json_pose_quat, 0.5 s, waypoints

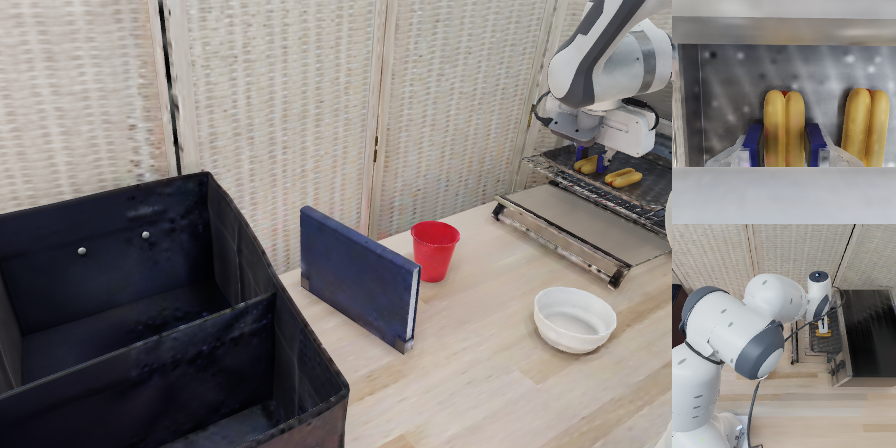R 478 -435 127, 0 -21 -98, -100 0 0, 32. Camera -93 517 560, 72 -48 -50, -54 -84 3
{"arm": {"position": [0.478, -0.435, 0.127], "rotation": [0.075, 0.704, -0.702, 0.073], "gripper": 0.032}}

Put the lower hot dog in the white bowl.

{"arm": {"position": [0.456, -0.404, 0.168], "rotation": [0.079, 0.676, -0.730, 0.067], "gripper": 0.025}}
